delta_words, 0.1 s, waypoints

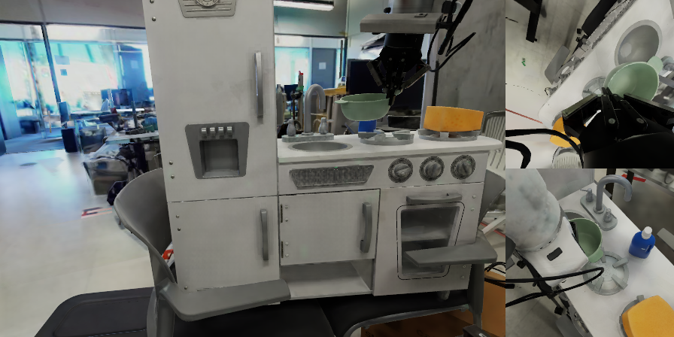R 322 16 678, -4 97 25, -74 -19 65, 4. Camera 215, -1 24 97, 100 5 0

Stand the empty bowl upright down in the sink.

R left 50 down 4 away 19 ccw 10 close 4
